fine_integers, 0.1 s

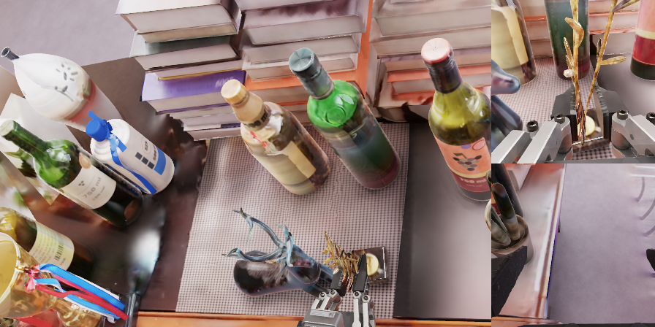R 409 -226 151, 78 9 -62, 14 -99 4, 100. L 389 83 80, 97 4 -24, 4 -100 0, 15. Camera 155 -212 859, 37 50 -78, 22 -87 -45
40917,-22647,15068,-27947,-2163,-13557,10040,38851,8278,7960,-24600,-498,-19198,1469

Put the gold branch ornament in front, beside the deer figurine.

40917,-22647,15068,-27947,-2163,-13557,10040,38985,8071,7217,-24567,-441,-19267,0
